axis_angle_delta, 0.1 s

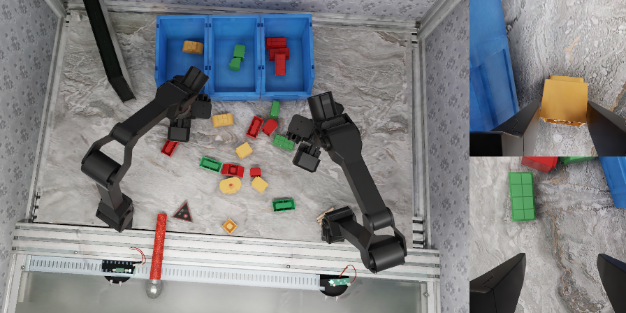R 247 -215 136, 29 10 -95, 90 -35 24, 52. L 323 155 30, 19 8 -98, -98 3 -19, 30. Camera -53 -26 1223, 20 1 -98, 6 -100 0

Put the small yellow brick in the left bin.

right position: 0.1 1.2 -1.1; rotation: -0.20 0.91 0.37 3.1; gripper: 5.2
left position: -0.1 0.0 3.2; rotation: -0.89 -0.32 -0.33 1.2; gripper: 0.0
